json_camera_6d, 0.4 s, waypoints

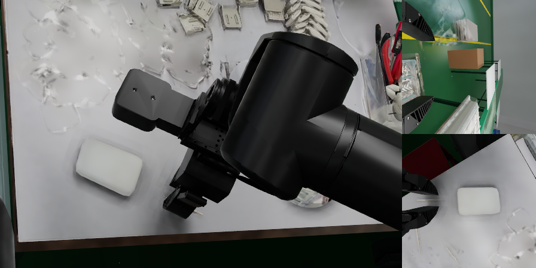R -26 73 922, -33 40 85, 31 -81 50, 21. L -519 -174 652, -5 -76 65, 94 18 28, 94. Camera 846, 34 -40 -85
{"right": {"position": [-0.026, 0.073, 0.922], "rotation": [-0.891, -0.430, -0.145, 0.309, -0.810, 0.499], "gripper": 0.021}, "left": {"position": [-0.519, -0.174, 0.652], "rotation": [0.329, -0.625, -0.708, 0.943, 0.176, 0.283], "gripper": 0.094}}

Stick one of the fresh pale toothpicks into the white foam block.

{"right": {"position": [-0.030, 0.079, 0.930], "rotation": [-0.891, -0.429, -0.145, 0.309, -0.810, 0.499], "gripper": 0.015}, "left": {"position": [-0.519, -0.174, 0.652], "rotation": [0.329, -0.625, -0.708, 0.943, 0.176, 0.283], "gripper": 0.094}}
